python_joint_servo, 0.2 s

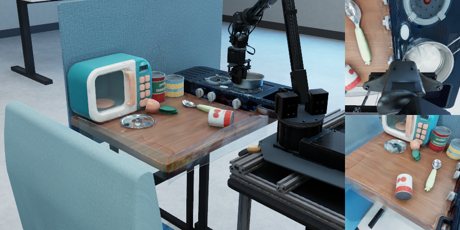R joints -29 26 2 2 60 -33, 329 -179 78, 0 -1 -100, 6 -100 1, 7. Camera -482 771 464, 71 -60 -37, -65 -76 0
arm.servo_j([-0.510, 0.462, 0.032, 0.032, 1.053, -0.576])
arm.gripper.move(0.007)

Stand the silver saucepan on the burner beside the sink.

arm.servo_j([-0.511, 0.462, 0.032, 0.032, 1.053, -0.580])
arm.gripper.move(0.036)
